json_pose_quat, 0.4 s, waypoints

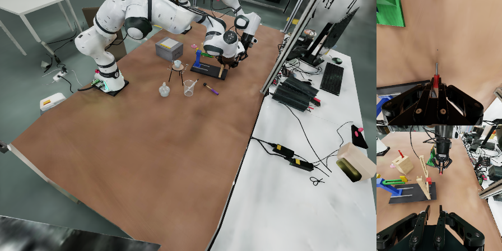R 679 -109 186, -2 57 -82, 100 4 0, 30. L 697 164 65, -3 -36 -93, 100 -8 0, 15. Camera 860 -1147 876, -22 54 -81, 89 46 7
{"right": {"position": [0.679, -0.109, 0.186], "rotation": [0.217, -0.659, -0.689, -0.209], "gripper": 0.030}, "left": {"position": [0.697, 0.164, 0.065], "rotation": [0.122, 0.723, 0.666, -0.135], "gripper": 0.015}}

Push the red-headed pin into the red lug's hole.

{"left": {"position": [0.693, 0.146, 0.084], "rotation": [0.159, 0.582, 0.764, -0.228], "gripper": 0.000}}
